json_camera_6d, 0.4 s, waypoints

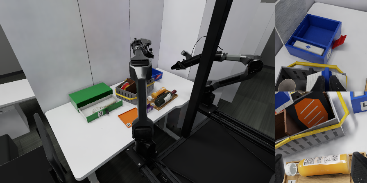R 275 -173 1018, -74 25 63, 64 -5 77, 65. L 63 -248 1017, 29 10 95, 91 29 -31, 4. Camera 662, 0 -84 -54
{"right": {"position": [0.275, -0.173, 1.018], "rotation": [-0.222, -0.967, 0.122, 0.640, -0.050, 0.767], "gripper": 0.065}, "left": {"position": [0.063, -0.248, 1.017], "rotation": [0.308, -0.951, 0.008, 0.905, 0.290, -0.310], "gripper": 0.004}}

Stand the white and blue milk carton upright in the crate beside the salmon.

{"right": {"position": [0.295, -0.171, 1.018], "rotation": [-0.289, -0.930, -0.227, 0.569, -0.358, 0.740], "gripper": 0.065}, "left": {"position": [0.079, -0.222, 1.090], "rotation": [0.311, -0.949, 0.060, 0.874, 0.261, -0.411], "gripper": 0.000}}
